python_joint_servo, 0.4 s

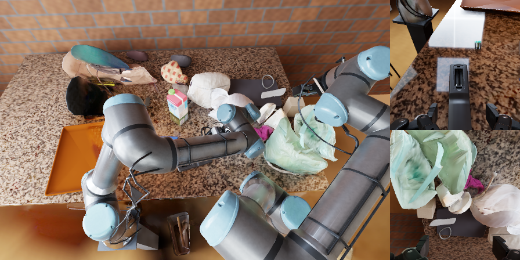R joints 44 -127 110 -96 -70 -42, 375 -415 427, 49 -2 -87, -1 100 -2, 88. L joints 22 -58 83 -75 -87 4, 316 -47 99, -18 61 -77, 96 28 0, 71. Camera -137 13 1010, 54 -1 -84, -4 -100 -1
right.servo_j([0.774, -2.211, 1.926, -1.674, -1.229, -0.736])
right.gripper.move(0.088)
left.servo_j([0.379, -1.010, 1.445, -1.307, -1.517, 0.076])
left.gripper.move(0.071)

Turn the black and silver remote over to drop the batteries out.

finish()
